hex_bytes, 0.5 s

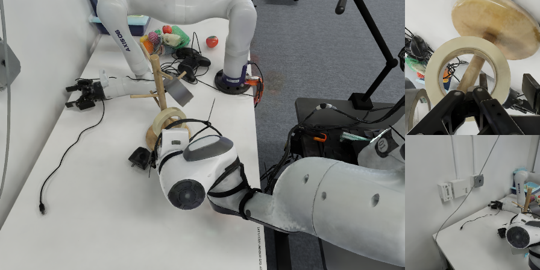R -118 647 459, -26 57 78, -73 42 -55, 44. Camera 752, 0 80 59, 100 0 0

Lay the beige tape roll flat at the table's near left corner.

7DB7FA8E97E18027ED802
